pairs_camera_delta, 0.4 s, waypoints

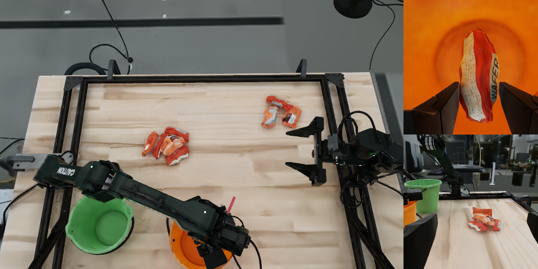R 233 38 892, -100 -9 2, 9 -93 37, 80. L 5 277 922, 3 39 92, 39 84 -37, 33. Camera 1040, 0 -39 -92

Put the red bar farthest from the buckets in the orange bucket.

R: position x=+0 y=+0 z=+0 | L: position x=+0 y=+0 z=+0 rotation rx=+0.0 ry=-0.1 rz=+0.2 grip=+15
